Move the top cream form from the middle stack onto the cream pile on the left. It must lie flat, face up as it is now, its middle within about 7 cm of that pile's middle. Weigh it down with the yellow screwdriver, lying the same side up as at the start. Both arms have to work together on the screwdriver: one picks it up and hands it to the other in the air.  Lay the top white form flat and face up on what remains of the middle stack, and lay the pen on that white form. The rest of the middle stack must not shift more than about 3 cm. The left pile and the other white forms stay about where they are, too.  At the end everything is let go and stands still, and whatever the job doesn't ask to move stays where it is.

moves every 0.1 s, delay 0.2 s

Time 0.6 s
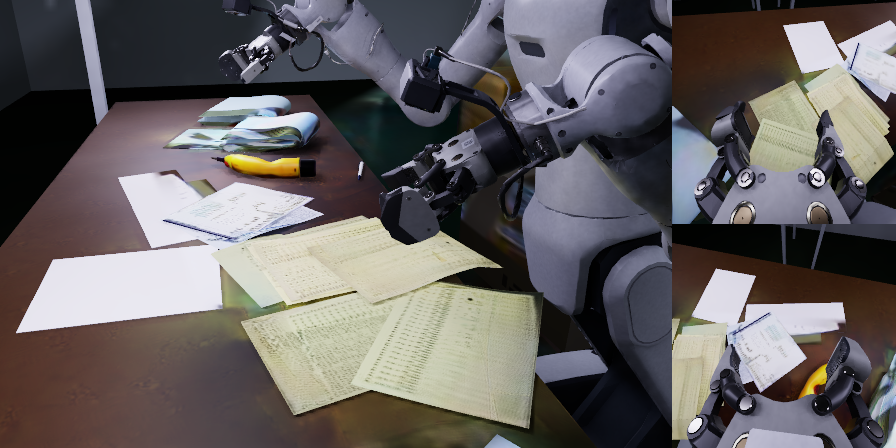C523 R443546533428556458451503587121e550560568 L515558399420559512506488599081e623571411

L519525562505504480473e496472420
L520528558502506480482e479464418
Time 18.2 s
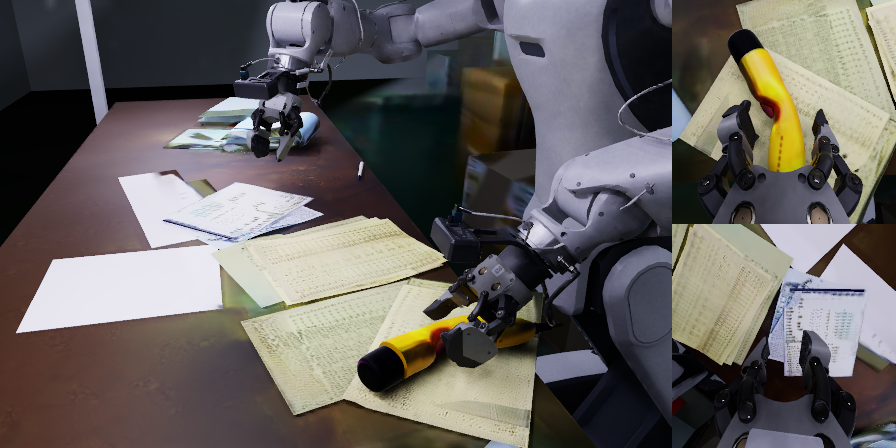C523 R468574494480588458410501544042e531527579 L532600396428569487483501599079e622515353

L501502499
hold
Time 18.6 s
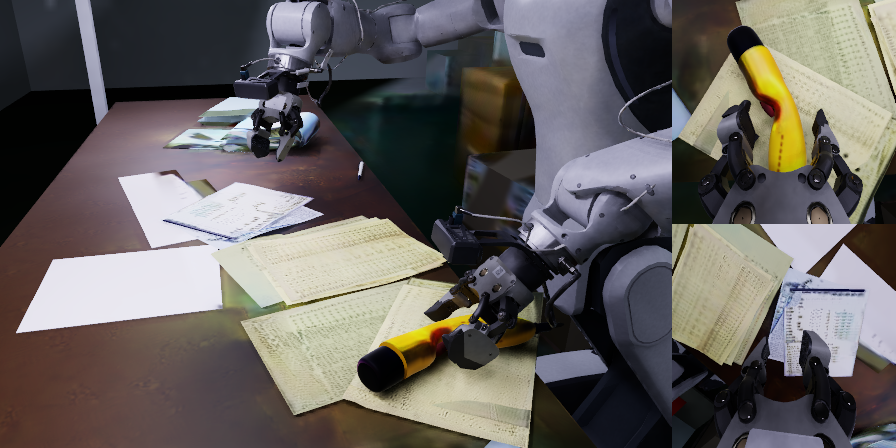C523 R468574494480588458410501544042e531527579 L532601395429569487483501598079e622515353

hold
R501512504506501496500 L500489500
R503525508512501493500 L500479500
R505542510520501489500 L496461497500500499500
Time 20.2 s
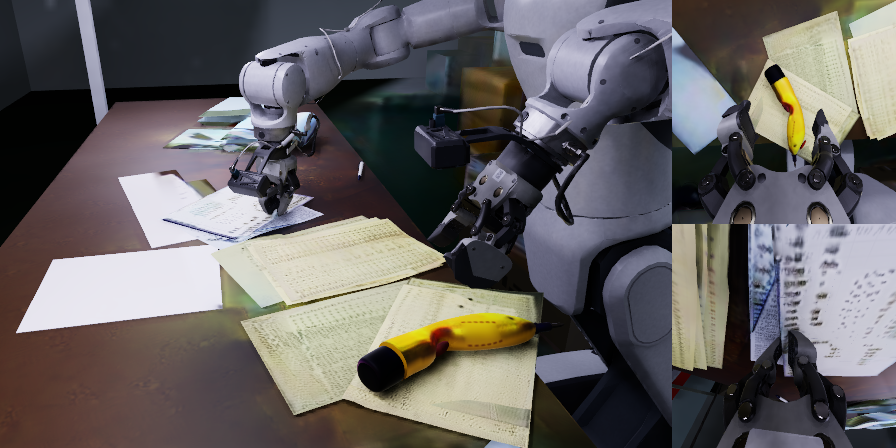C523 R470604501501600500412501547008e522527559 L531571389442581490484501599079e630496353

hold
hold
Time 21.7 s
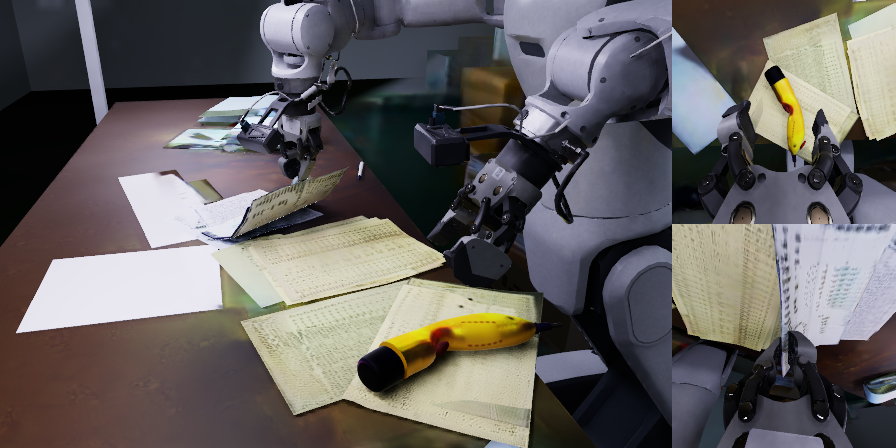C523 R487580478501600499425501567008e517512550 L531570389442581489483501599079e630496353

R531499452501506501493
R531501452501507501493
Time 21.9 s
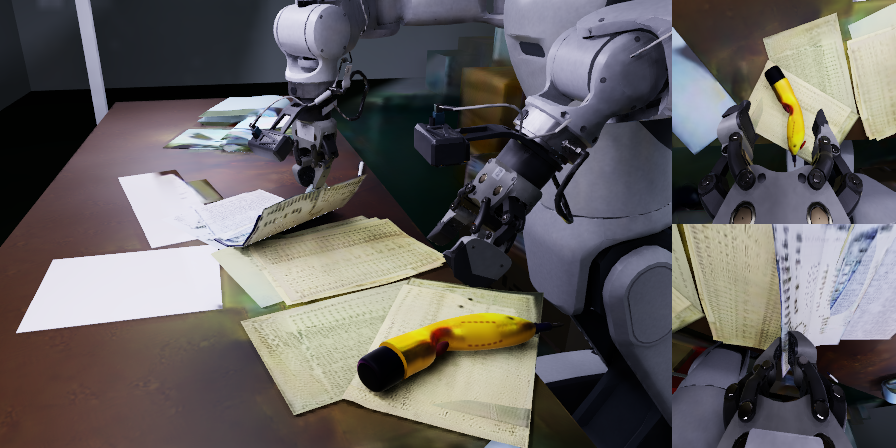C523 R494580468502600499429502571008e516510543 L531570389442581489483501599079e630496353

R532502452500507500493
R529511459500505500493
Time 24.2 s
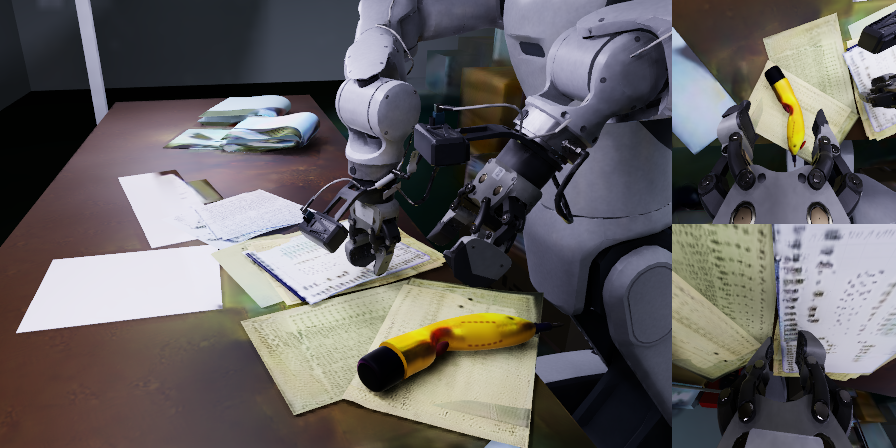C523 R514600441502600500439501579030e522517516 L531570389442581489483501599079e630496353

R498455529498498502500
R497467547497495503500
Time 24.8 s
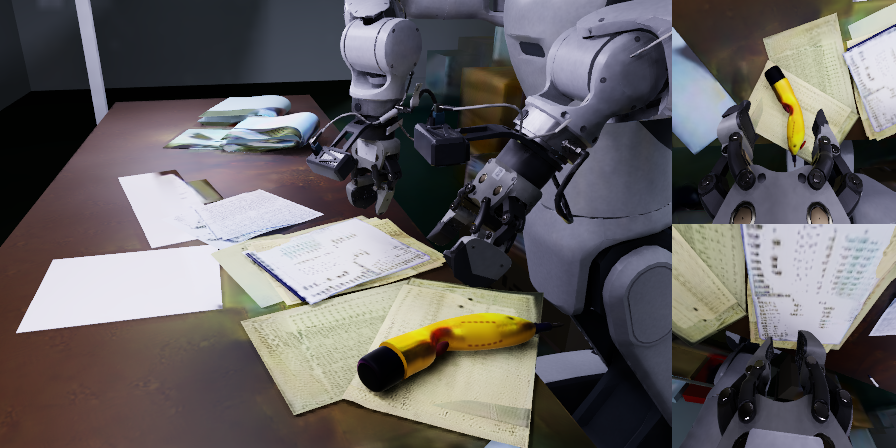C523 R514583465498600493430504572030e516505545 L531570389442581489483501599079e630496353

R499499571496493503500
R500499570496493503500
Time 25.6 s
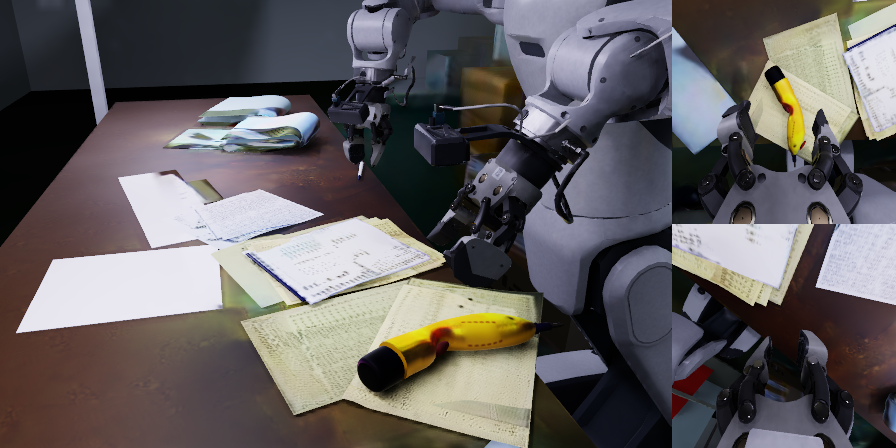C523 R512583520491597478413504549035e552506602 L531570389442581489483501599079e630496353

R500499569495495503500
R499499569495496503500
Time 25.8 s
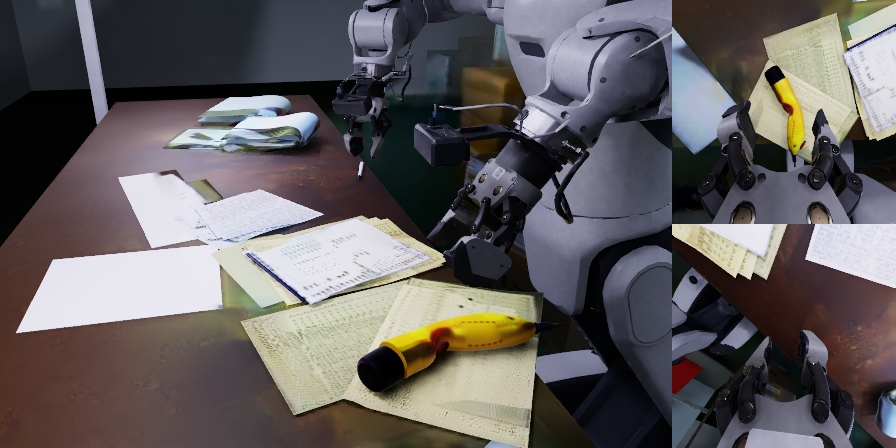C523 R512583534491596473410504543035e567508609 L531570389442581489483501599079e630496353

R498499569495496504500
R499499566495496503500
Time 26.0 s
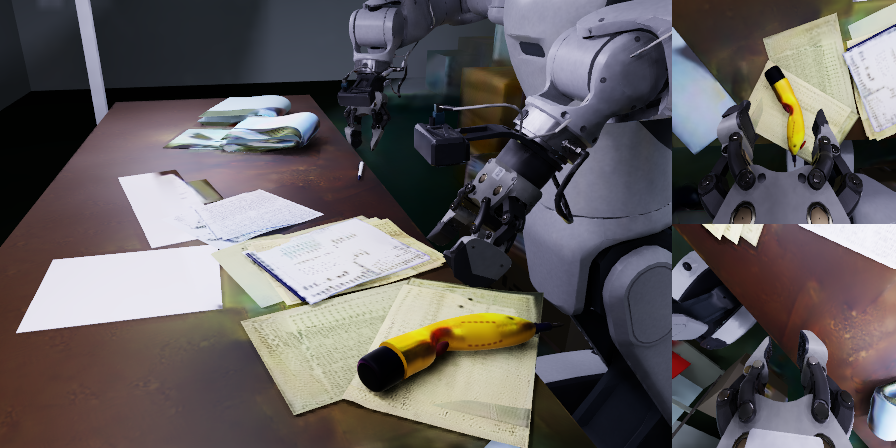C523 R512583547491595469407503537035e580510612 L531570389442581489483501599079e630496353

R499499563495496503500e529494499
R498499551496497503500e517492499
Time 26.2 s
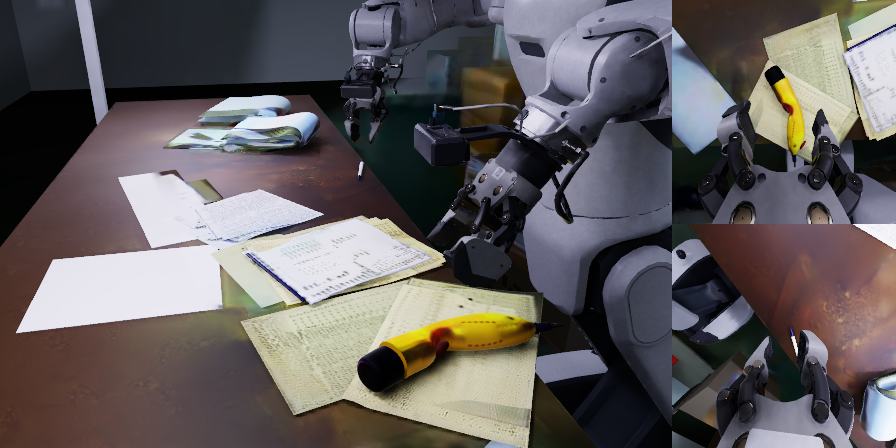C523 R512583561491593465405503532035e589511613 L531570389442581489483501599079e630496353

R502502542498498501500
R500501521
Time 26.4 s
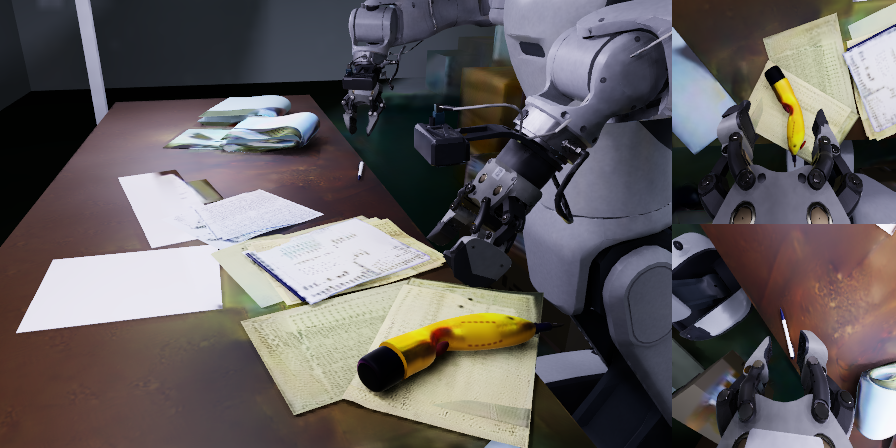C523 R511582572490592462404501529035e593508613 L531570389442581489483501599079e630496353

R505504510e496485500
R504503501
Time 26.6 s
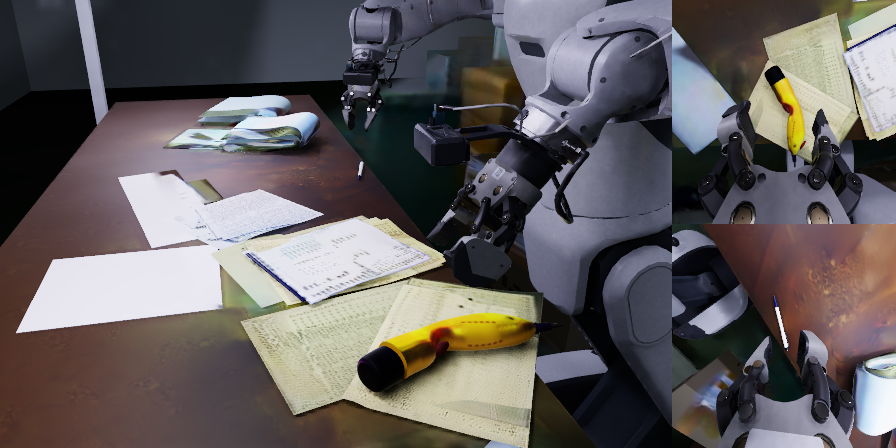C523 R510582577488591460404500528035e594504613 L531570389442581489483501599079e630496353

hold
hold
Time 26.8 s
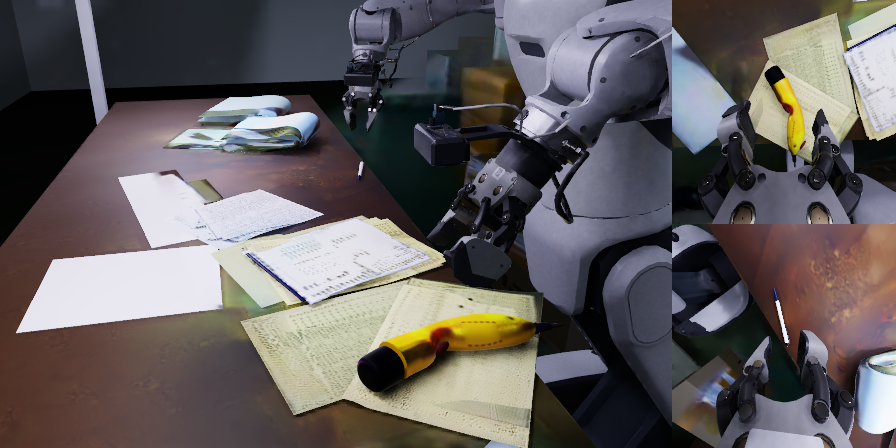C523 R511582577489591461404501528035e594502613 L531570389442581489483501599079e630496353

hold
hold
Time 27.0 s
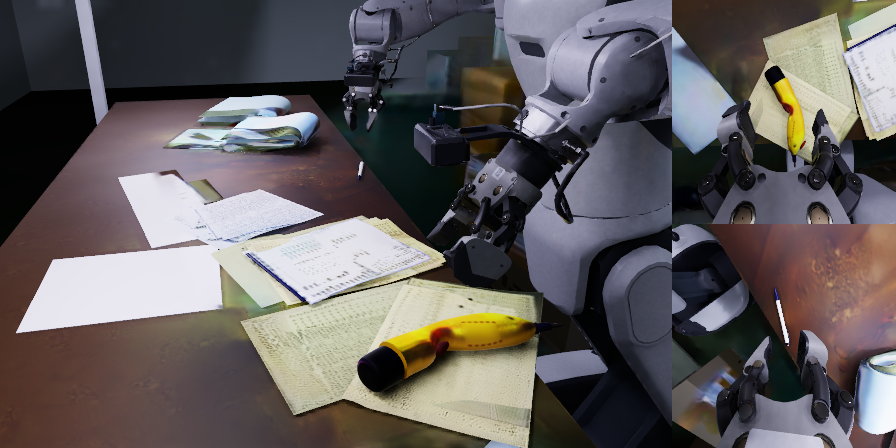C523 R511582577489591461404501528035e593502613 L531570389442581489483501599079e630496353

R500512498506495499500
R501524497511491498500
R503539493514487496500
R504549493516485495500
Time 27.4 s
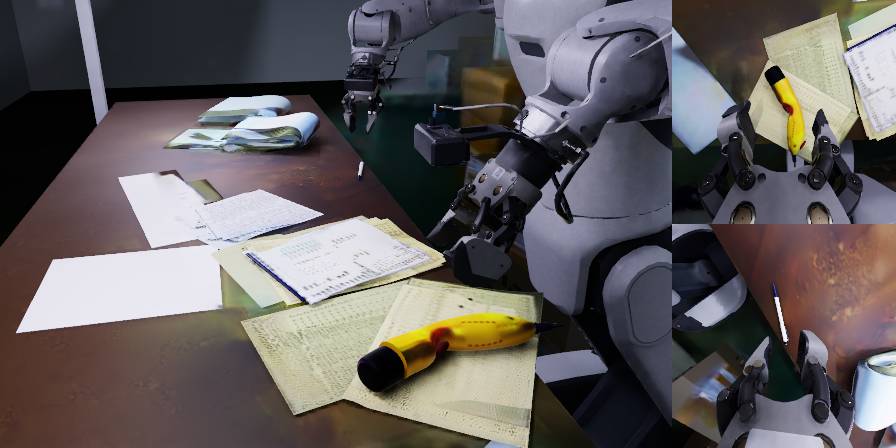C523 R511587578492594468403499522035e590503613 L531570389442581489483501599079e630496353

R504543492510489496492
R503533494503495498492
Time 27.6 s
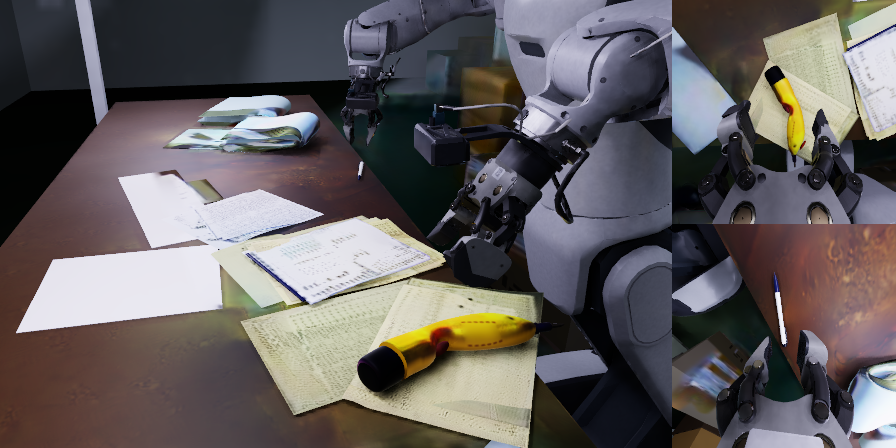C523 R511597577497598480401499512035e584505613 L531570389442581489483501599079e630496353

R502519499501499499495
R502510500
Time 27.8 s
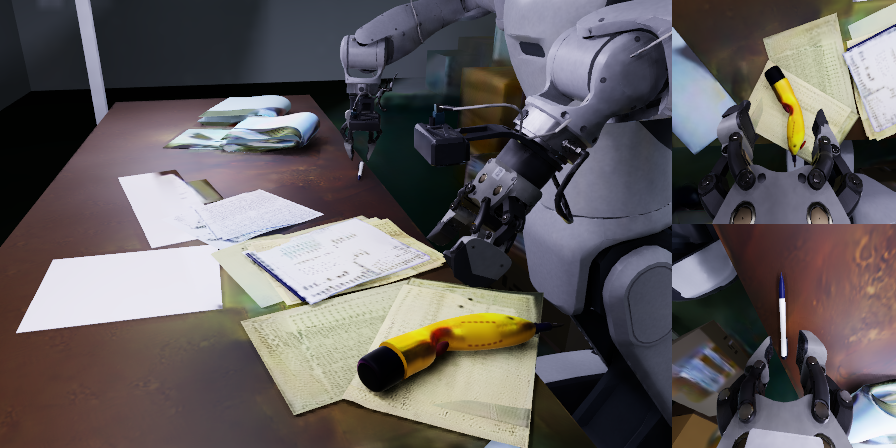C523 R511603576498598483400500508029e579506612 L531570389442581489483501599079e630496353

R500504500
R501502500
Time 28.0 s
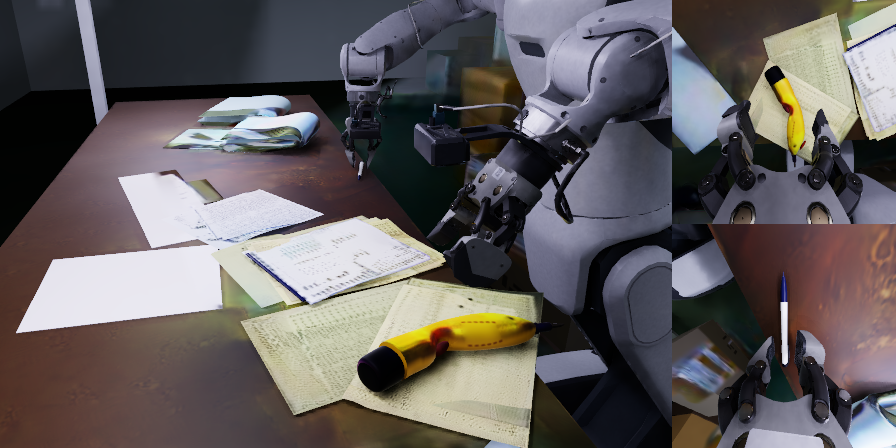C523 R511605576499599483400500508028e578506612 L531570389442581489483501599079e630496353

hold
hold
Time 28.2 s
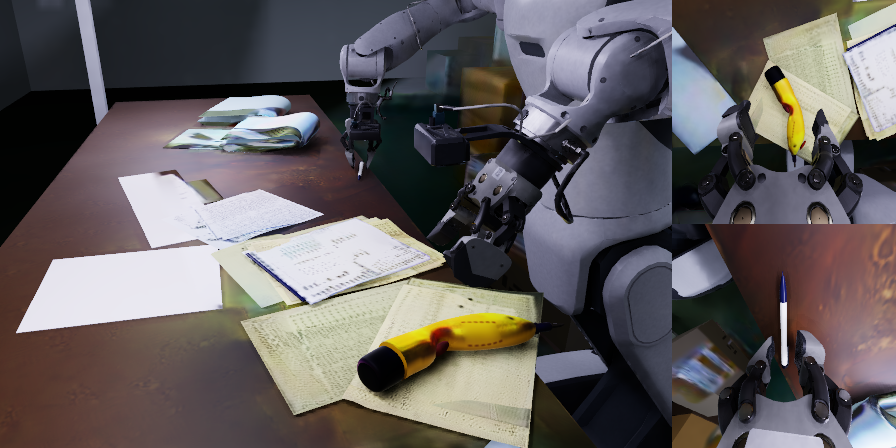C523 R511606576499599483400501507028e578506612 L531570389442581489483501599079e630496353

R501500500500500500472
R500500500500500500472
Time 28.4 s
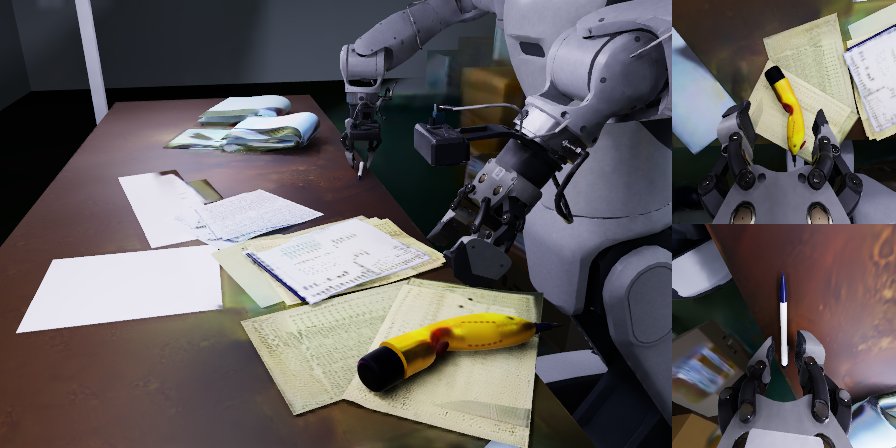C523 R512606576499599483400501508028e578506612 L531570389442581489483501599079e630496353

R500500500500500500485
R500500500500500500495
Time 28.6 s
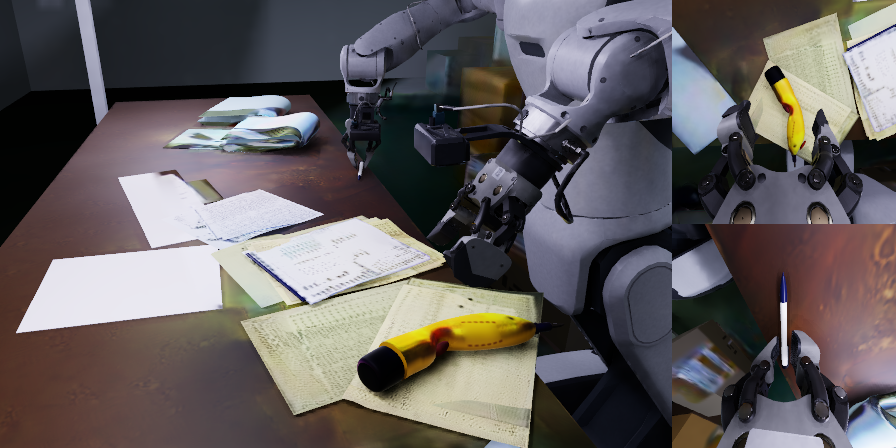C523 R512606576499599483400501508006e578506612 L531570389442581489483501599079e630496353

R500500500500500500495
R500500500500500500495
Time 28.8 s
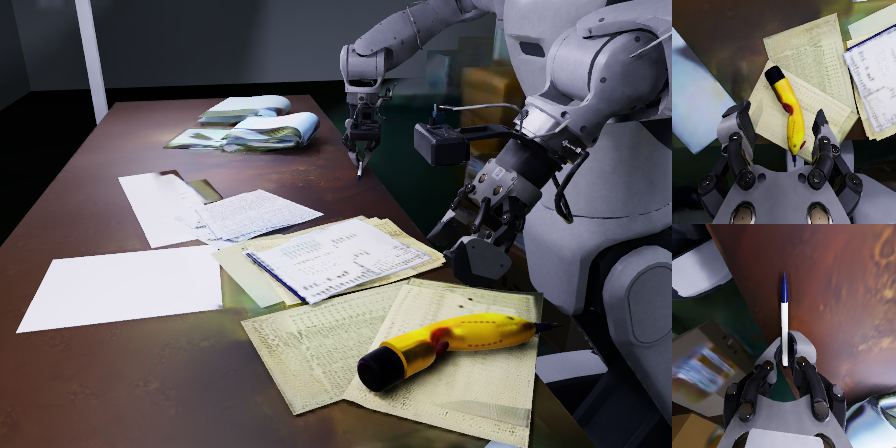C523 R512606576499599483400501508006e578506612 L531570389442581489483501599079e630496353

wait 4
R500487497
R499474494
R494460483
R493453473
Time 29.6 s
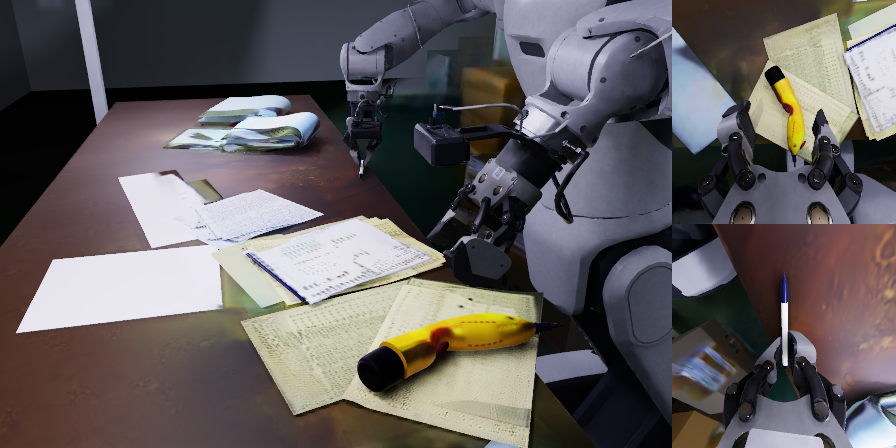C523 R512601575501599483400502508006e579506612 L531570389442581489483501599079e630496353

R490465454
R488481441
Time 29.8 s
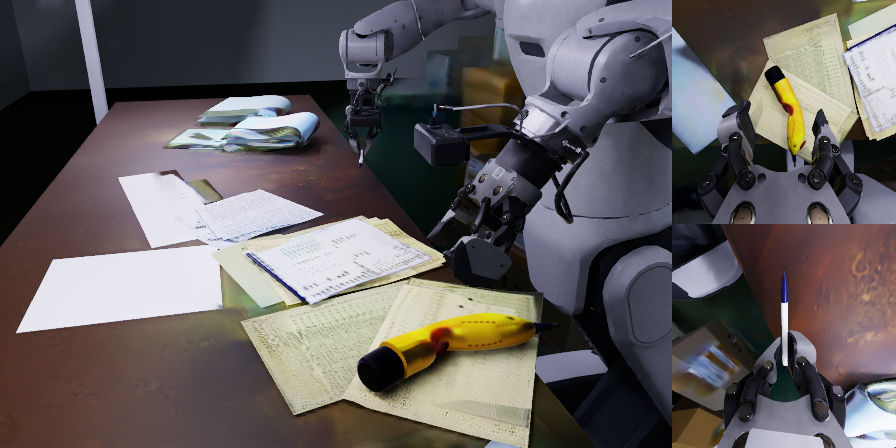C523 R512592569501599483400502508006e579506612 L531570389442581489483501599079e630496353

R490492431
R490497429
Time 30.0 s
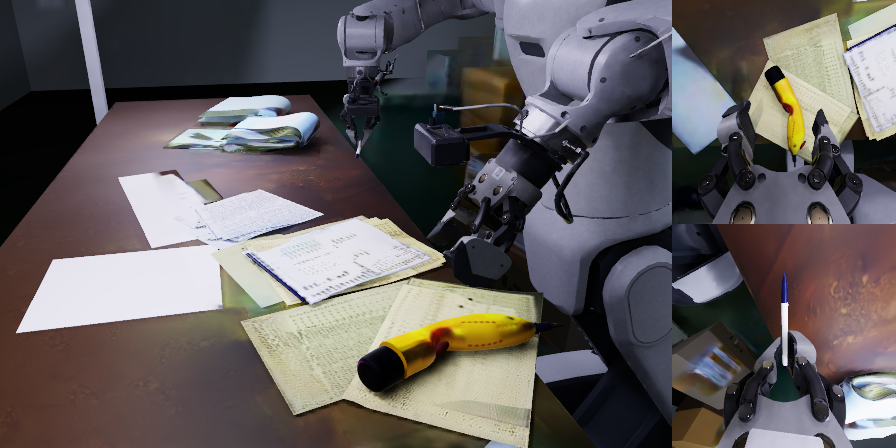C523 R510588558500599484401501510005e574507611 L531570389442581489483501599079e630496353

R491499428
R491498428
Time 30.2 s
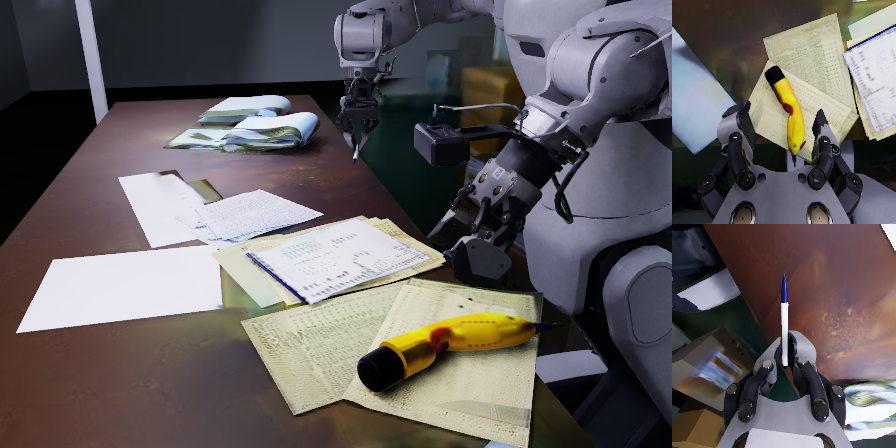C523 R508588545499599484401501510005e564509609 L531570389442581489483501599079e630496353

R490498428
R490498428e447522460
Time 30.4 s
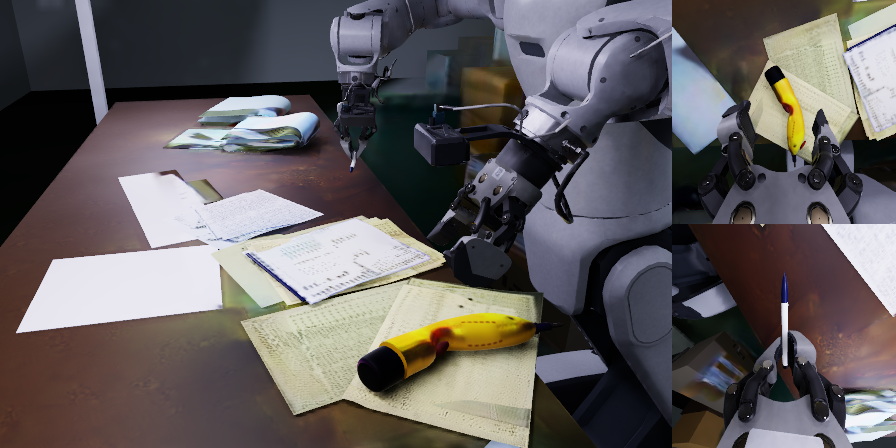C523 R507588531500599484400501510005e553512603 L531570389442581489483501599079e630496353

R491499428e450522454
R493501426
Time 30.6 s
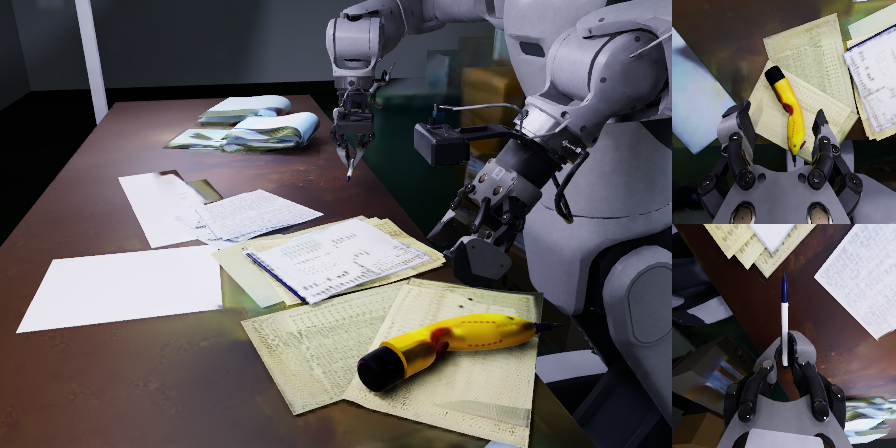C523 R504587517499599484400500509005e543516595 L531570389442581489483501599079e630496353

R492500428
R492499428
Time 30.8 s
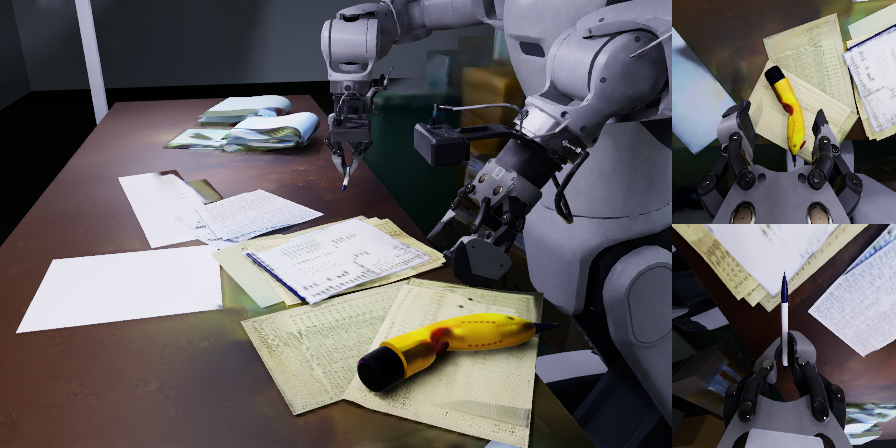C523 R503588503499599484400501509005e533520585 L531570389442581489483501599079e630496353

R492499429
R492499429e472492436
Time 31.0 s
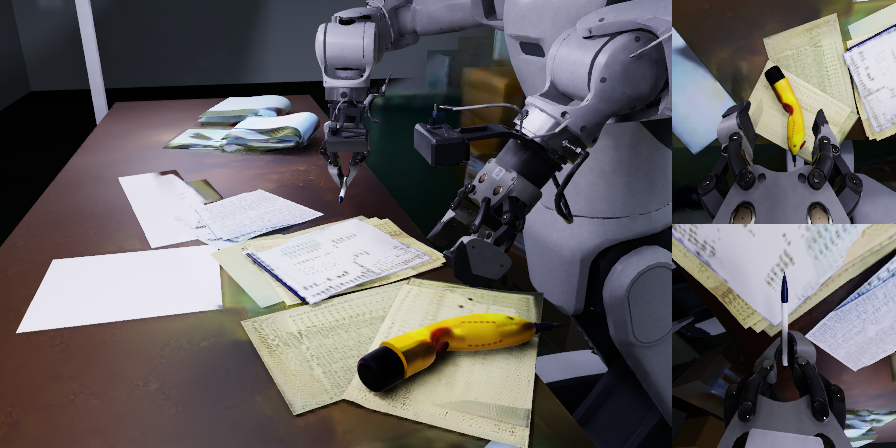C523 R501588488499599483400501509005e526522573 L531570389442581489483501599079e630496353

R493507438e480490441
R492513448
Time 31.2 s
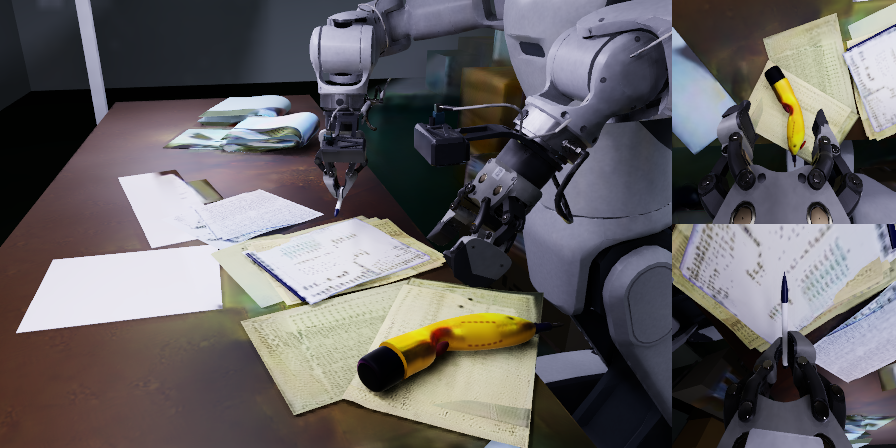C523 R500589474500599483400502509005e521521561 L531570389442581489483501599079e630496353

R496526468
R500534482
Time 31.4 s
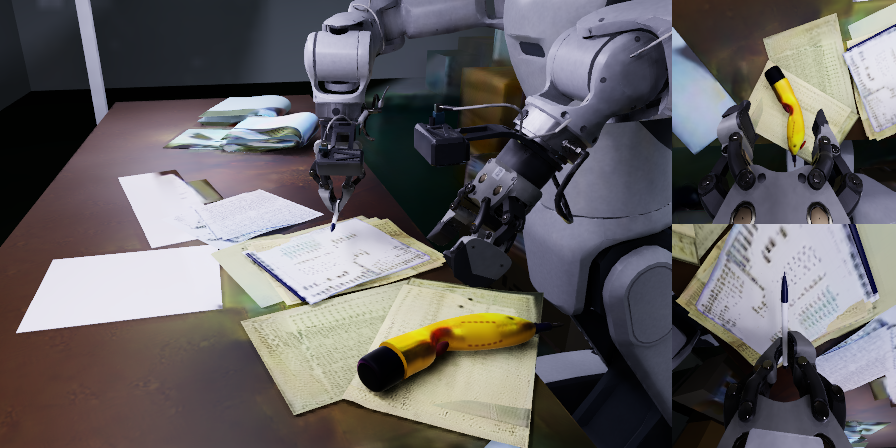C523 R498591464499599483400501508005e518521551 L531570389442581489483501599079e630496353

R502530495
R502521498e500501493
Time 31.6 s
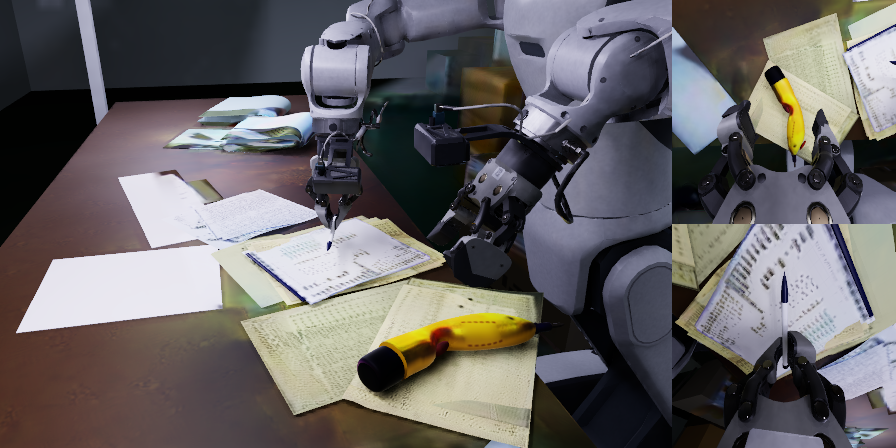C523 R498598460499598483400500508005e518523546 L531570389442581489483501599079e630496353

R500510498500500500529e499497496
R499502500501500500529
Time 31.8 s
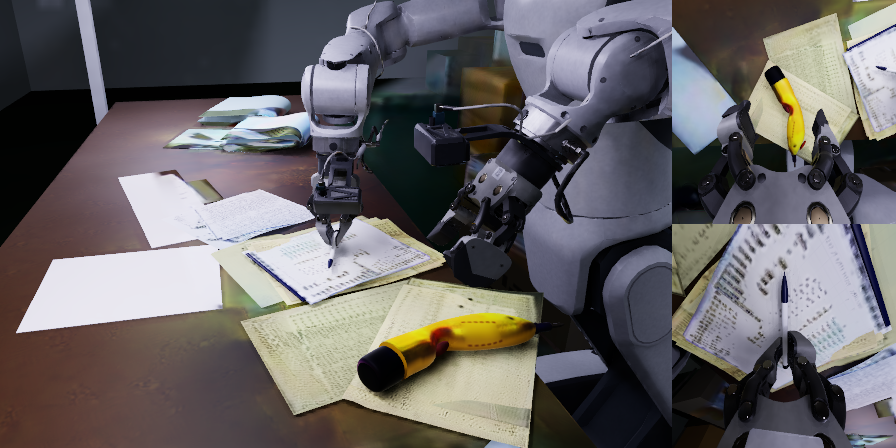C523 R499602459500598483400501508005e519524544 L531570389442581489483501599079e630496353

R499498499500500500521
R499498500500500500505
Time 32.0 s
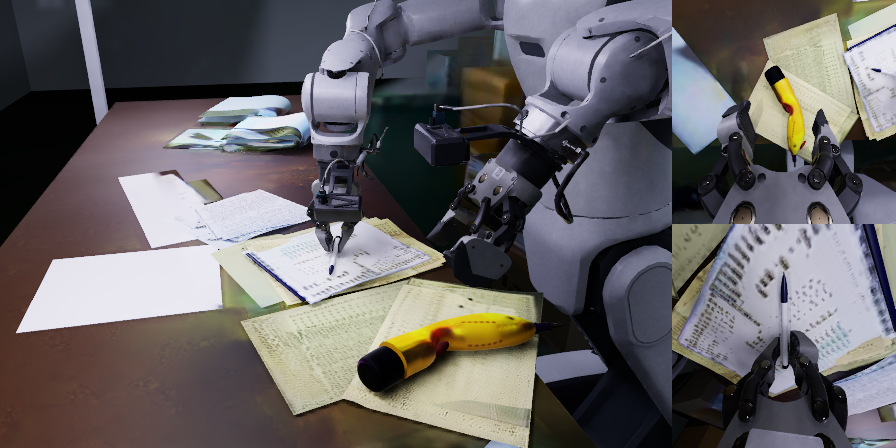C523 R499603459500599483400501508028e519524544 L531570389442581489483501599079e630496353

hold
hold
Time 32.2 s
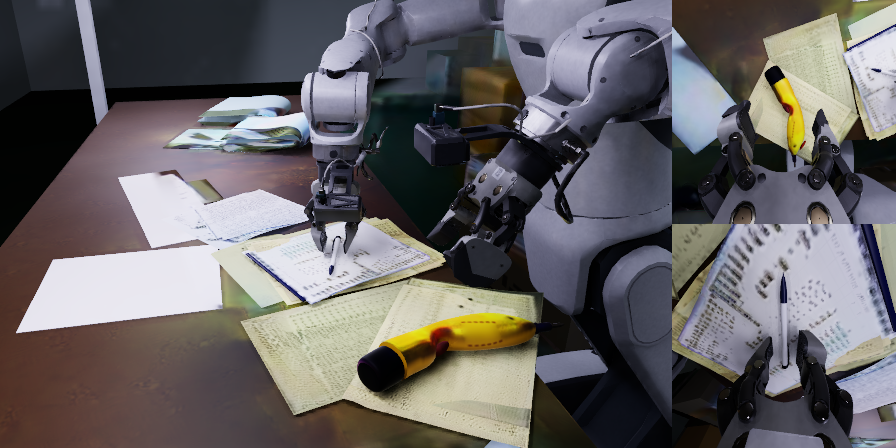C523 R499603459500599483400501508033e518524544 L531570389442581489483501599079e630496353

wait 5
R500491500
R500482500
R499466501496500501507
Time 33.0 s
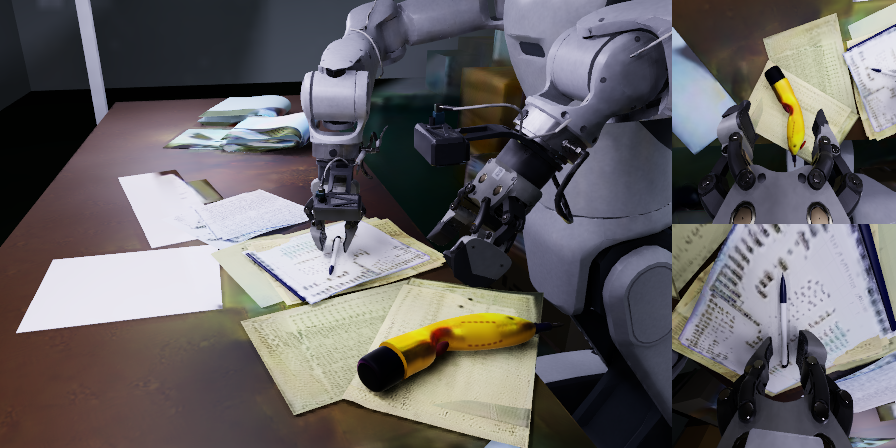C523 R499602459500599484400501508033e518523544 L531570389442581489483501599079e630496353

R499456503492500501507
R498451506488500502518
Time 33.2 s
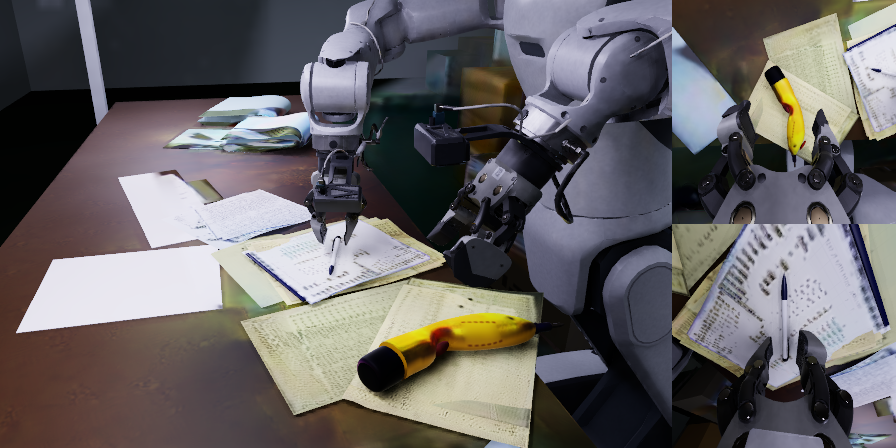C523 R499596459500598482400502507035e518521546 L531570389442581489483501599079e630496353

R498452509485501502514e506484543
R498463509487501502515
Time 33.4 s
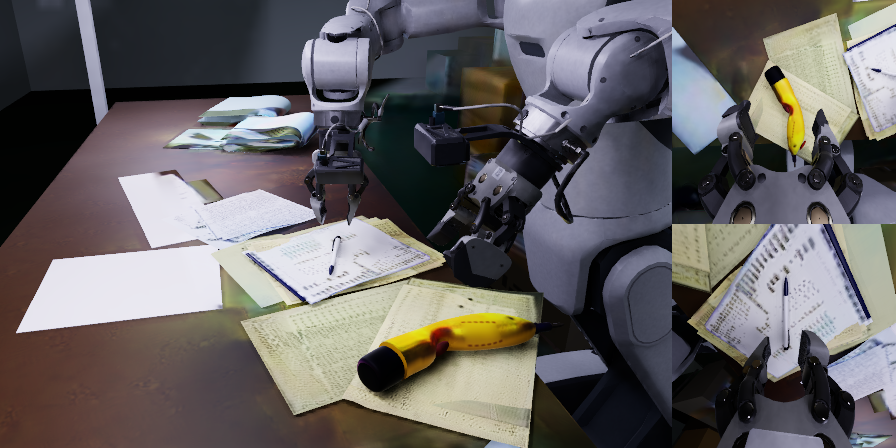C523 R499586460499596473400501507045e518518553 L531570389442581489483501599079e630496353

R497473508491501502508
R500487504495500500505
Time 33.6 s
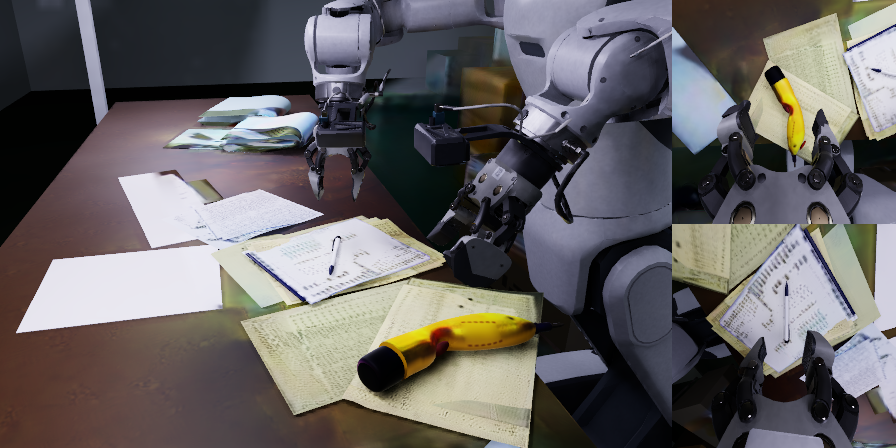C523 R499577461498593464400501508055e519516560 L531570389442581489483501599079e630496353

R500496502
hold
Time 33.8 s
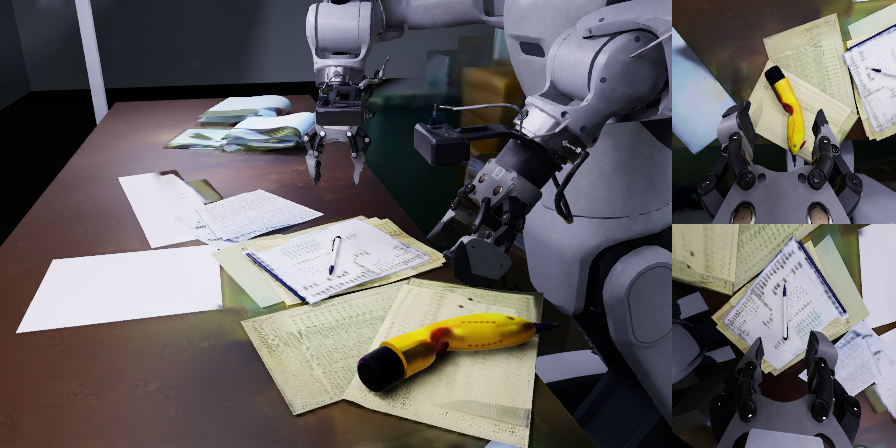C523 R499574462498592460400501507059e520515563 L531570389442581489483501599079e630496353

hold
hold
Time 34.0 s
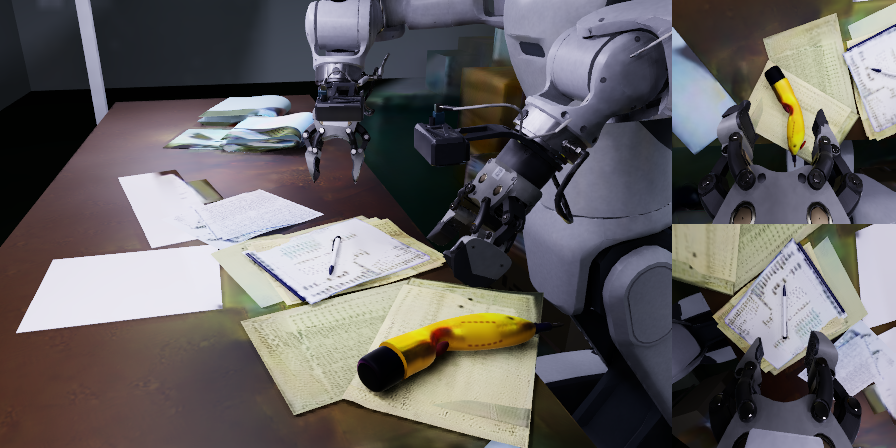C523 R499574462498592460400501507059e520515563 L531570389442581489483501599079e630496353

hold
hold
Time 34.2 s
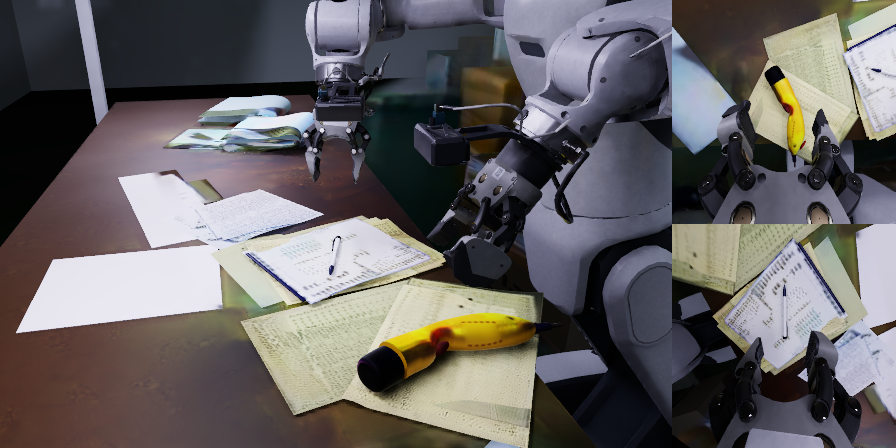C523 R499574462498592460400501507059e520515564 L531570389442581489483501599079e630496353

hold
hold
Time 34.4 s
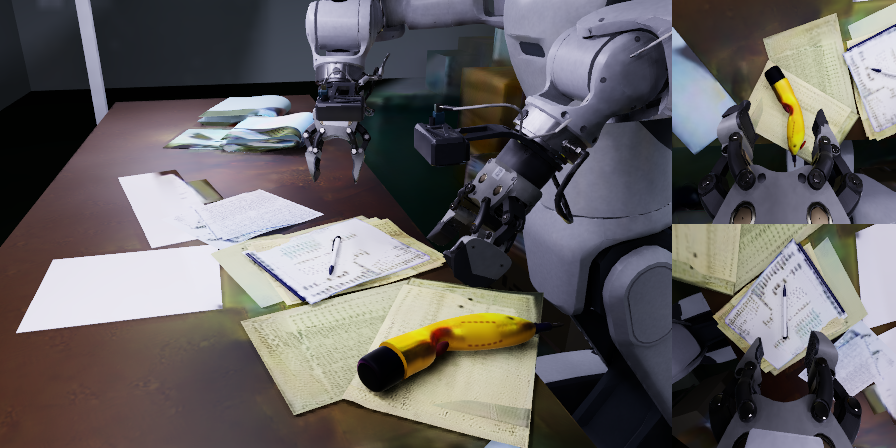C523 R499574462498592460400501507059e520515564 L531570389442581489483501599079e630496353

hold
hold
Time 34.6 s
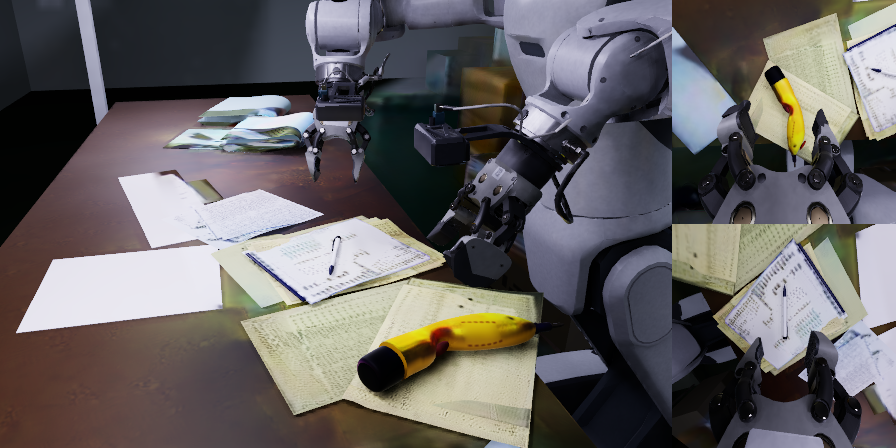C523 R499574462498591460400501507059e520515564 L531570389442581489483501599079e630496353

hold
hold
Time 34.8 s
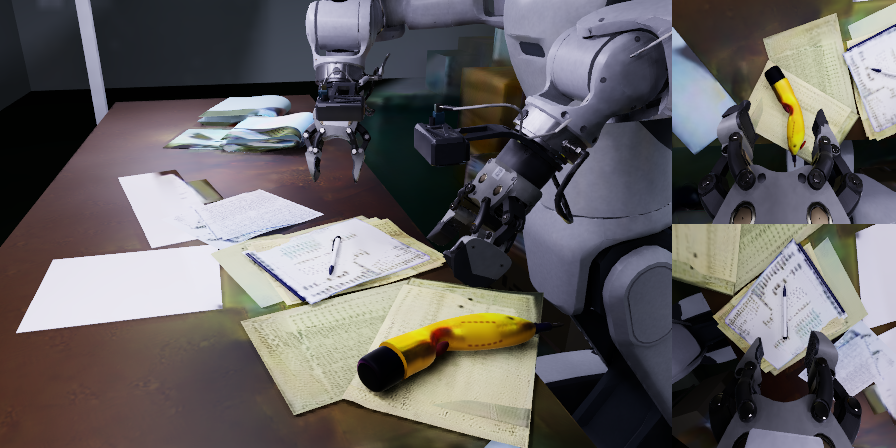C523 R499574462498591460400501507059e520515564 L531570389442581489483501599079e630496353

hold
hold
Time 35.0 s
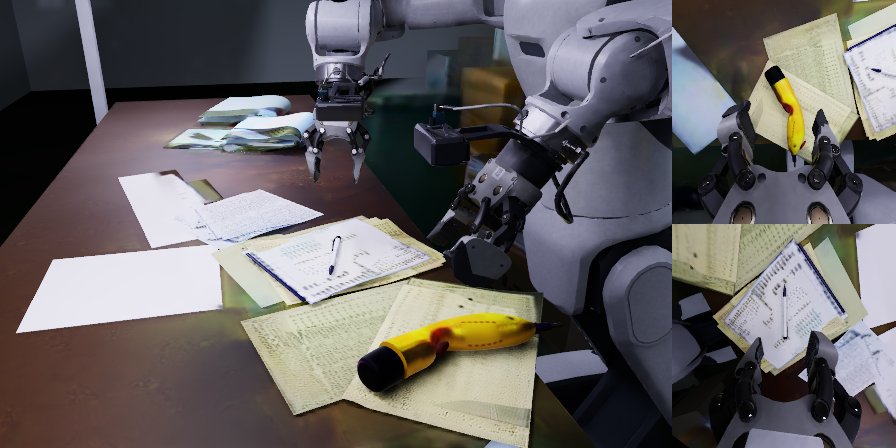C523 R499574462498591460400501507059e520515564 L531570389442581489483501599079e630496353

hold
